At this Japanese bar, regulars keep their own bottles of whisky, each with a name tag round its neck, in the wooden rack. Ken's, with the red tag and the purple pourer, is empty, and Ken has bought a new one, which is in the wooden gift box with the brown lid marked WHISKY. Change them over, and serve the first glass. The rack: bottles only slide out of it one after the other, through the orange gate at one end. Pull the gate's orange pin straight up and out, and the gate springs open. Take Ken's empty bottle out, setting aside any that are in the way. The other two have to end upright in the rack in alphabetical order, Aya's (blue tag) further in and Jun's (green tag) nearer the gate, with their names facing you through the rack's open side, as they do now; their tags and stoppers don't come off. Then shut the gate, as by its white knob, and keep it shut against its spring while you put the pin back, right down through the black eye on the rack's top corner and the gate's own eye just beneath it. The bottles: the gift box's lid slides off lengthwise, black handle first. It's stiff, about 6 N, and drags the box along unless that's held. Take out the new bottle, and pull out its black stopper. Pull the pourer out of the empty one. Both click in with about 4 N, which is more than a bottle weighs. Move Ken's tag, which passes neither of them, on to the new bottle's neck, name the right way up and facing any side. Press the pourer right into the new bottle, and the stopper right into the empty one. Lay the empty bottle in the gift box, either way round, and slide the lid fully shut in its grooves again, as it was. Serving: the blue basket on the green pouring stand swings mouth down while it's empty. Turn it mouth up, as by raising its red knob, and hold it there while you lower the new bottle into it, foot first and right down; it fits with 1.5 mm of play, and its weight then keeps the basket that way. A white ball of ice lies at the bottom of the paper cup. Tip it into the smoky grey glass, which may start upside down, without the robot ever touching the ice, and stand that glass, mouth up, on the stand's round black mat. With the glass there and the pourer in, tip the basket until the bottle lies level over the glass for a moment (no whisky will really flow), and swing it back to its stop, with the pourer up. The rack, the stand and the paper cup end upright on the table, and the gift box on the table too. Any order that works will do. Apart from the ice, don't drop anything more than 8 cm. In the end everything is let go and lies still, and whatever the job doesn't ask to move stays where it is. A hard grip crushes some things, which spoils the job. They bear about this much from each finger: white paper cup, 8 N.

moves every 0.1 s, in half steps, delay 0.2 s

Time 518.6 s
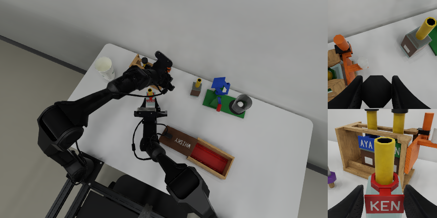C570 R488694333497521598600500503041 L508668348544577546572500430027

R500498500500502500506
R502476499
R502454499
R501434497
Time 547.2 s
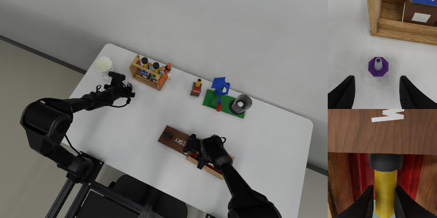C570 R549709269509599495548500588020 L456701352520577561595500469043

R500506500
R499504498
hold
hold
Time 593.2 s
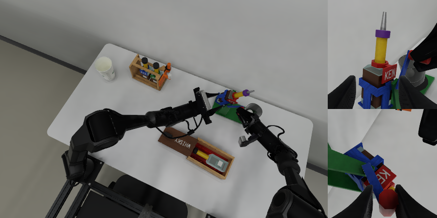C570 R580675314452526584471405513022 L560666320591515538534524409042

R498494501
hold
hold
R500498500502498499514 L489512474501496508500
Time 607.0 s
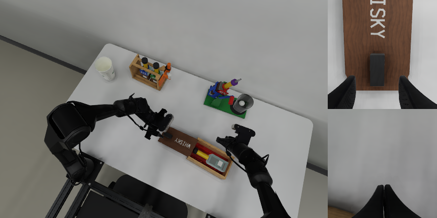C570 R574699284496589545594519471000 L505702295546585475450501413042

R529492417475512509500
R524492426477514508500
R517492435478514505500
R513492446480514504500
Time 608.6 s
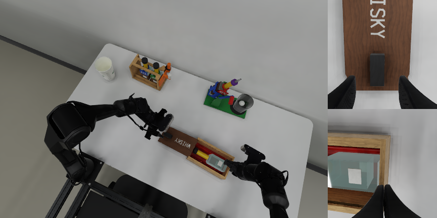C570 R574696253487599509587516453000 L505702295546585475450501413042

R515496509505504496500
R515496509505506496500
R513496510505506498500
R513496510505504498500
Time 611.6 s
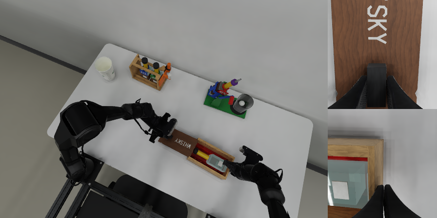C570 R576704254489599510586514452000 L509708293543587476450501413018

L490468502512496523490
L492472501512496521490
L492474501509498520490
L492474501509498520490
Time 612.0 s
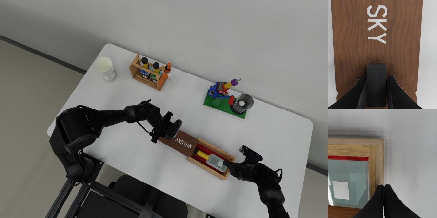C570 R576704254489599510586514452000 L509703293530594484450501413018

L494478501508498518490
L496480500507498516490
L496486500505498511490
L499492498503498507490
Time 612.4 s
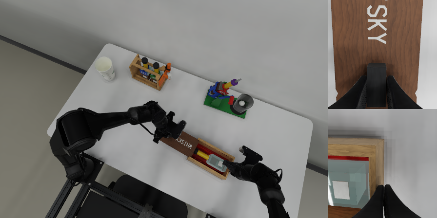C570 R576704254489599510586514452000 L509700292520597489450501413018

L505496496
L503496497
hold
L495498502
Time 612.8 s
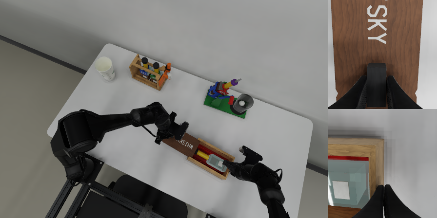C570 R576704254489599510586514452000 L511699291519598490451501413018

L495498502
L495498502
L495498502
L496498502
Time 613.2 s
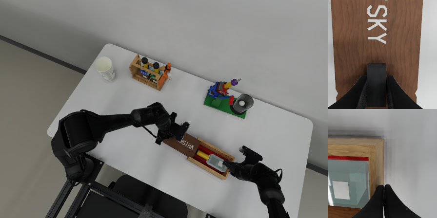C570 R576704254489599510586514452000 L511699291518598490451501413018

hold
hold
hold
L510500493498498496490
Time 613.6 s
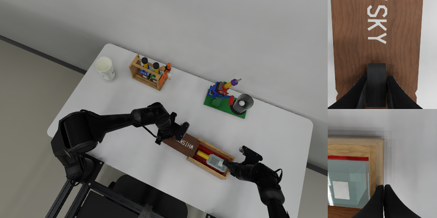C570 R576704254489599510586514452000 L511699291518598490451500413018

L519500485497498493490
L540500476497498493490
L559500465498498495490
L575500456
L584498452
L587498450
L587496450
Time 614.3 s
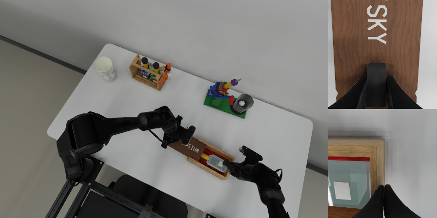C570 R576704254489599510586514452000 L520699286519598490451500413018

L563498463
L561498464
L562498466
L562498466
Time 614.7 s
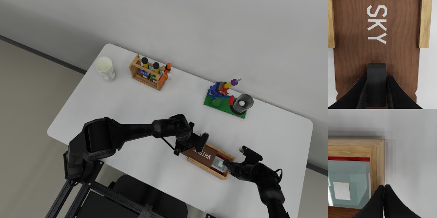C570 R576704254489599510586514452000 L531699280518598490452500413018

L555498467498500495490
L546498471498500495490
L541498475
L530498480
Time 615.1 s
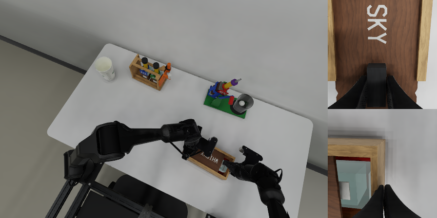C570 R576704254489599510586514452000 L538700276518598490451500413018

L528498483
L528496483
L526498484
L525498482
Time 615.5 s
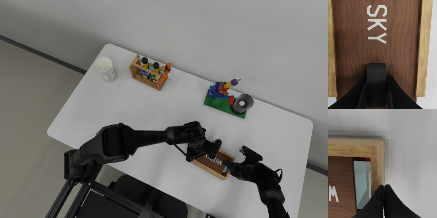C570 R576704254489599510586514452000 L541700274518598490451500413018

L528498483
L528498483
L522498486
L517498488
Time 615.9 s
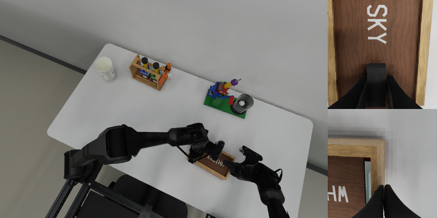C570 R576704254489599510586514452000 L544700273518598490451500413018

L510498493
L510498493
L510498493
L510498493
L508498494
L508498494
L508498494
L508498494
L508498494
L506498495
L506498495
L507500497
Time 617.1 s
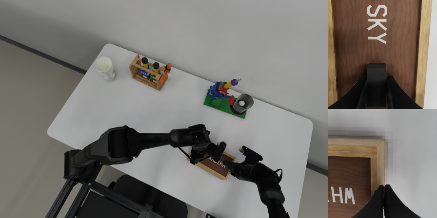C570 R576704254489599510586514452000 L544700273519598490451500413018

L507500497
L505498498
L505498498
L505500498
L505500498
L505500498
L505500498
L505500498
L505498498
L505500498
L505500498499500498523
L505500498499500498523
L502500499499500498517
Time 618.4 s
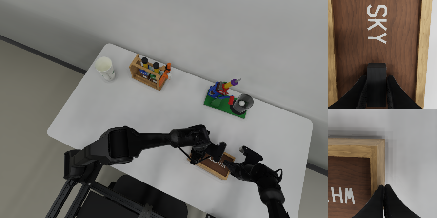C570 R576704254490599510586514452000 L546699271521597489452501412030

L481506511501500506500
L475508518502500510500
L477506517501500508500
L482502513501500508500
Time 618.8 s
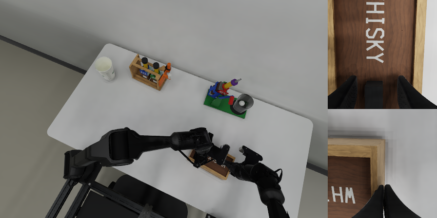C570 R576704254490599510587514452000 L548699269524596489452502412039

L485502511501502506500
L492498506
R505474498 L492474508
R508448494 L491452509
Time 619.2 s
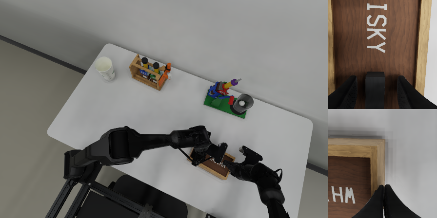C570 R576704254490599510587514452000 L545700272520597489453499412039

R510416493 L489426509501500493500
R514396492 L492410508503498488500
R515406489 L494418507504498485500
R514422487 L495436504503498488500
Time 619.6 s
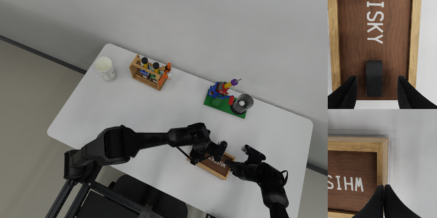C570 R576694255488599511586516452000 L544690272522597489452501412039

R512454488 L495468502
R511476491 L498488501
R512488492
R513490494
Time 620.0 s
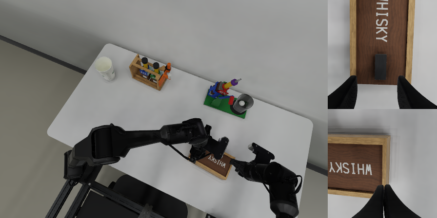C570 R576685254487599510586516452000 L543682273528596491453505412039

R514490496
R510492498
R506496499
hold
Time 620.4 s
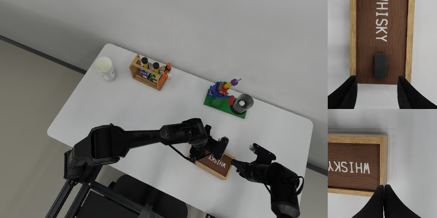C570 R577684253489599510586515452000 L543682273528596491453505412039

hold
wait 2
R500500500500502500540
R500500500500502500540
R500500500500500500528
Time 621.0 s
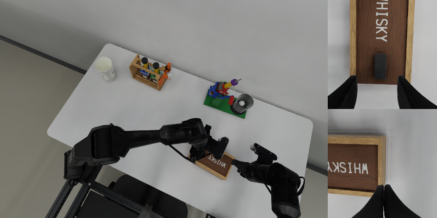C570 R577684253489599510586515452011 L543682273528596491453505412039

R500500500500500500508
hold
hold
hold
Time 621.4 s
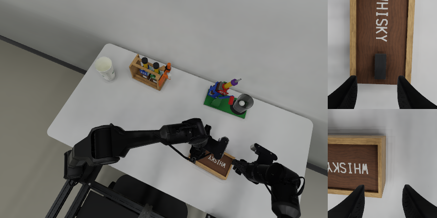C570 R577684253489599510586515451039 L543682273528596491453505412039

hold
hold
hold
hold
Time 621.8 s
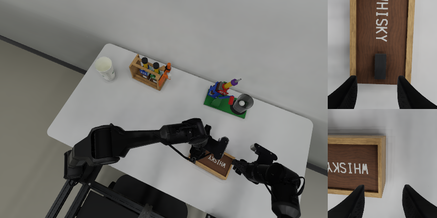C570 R577684253489599510586515451039 L543682273528596491453505412039

hold
hold
hold
hold
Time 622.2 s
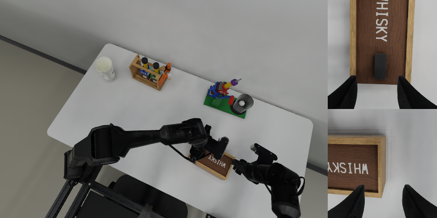C570 R577684253489599510586515451039 L543682273528596491453505412039

hold
hold
hold
hold
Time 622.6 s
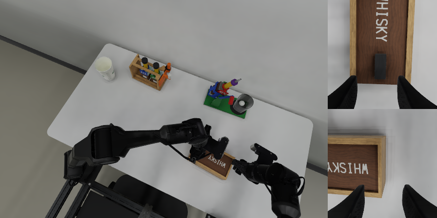C570 R577684253489599510586515451039 L543682273528596491453505412039

done
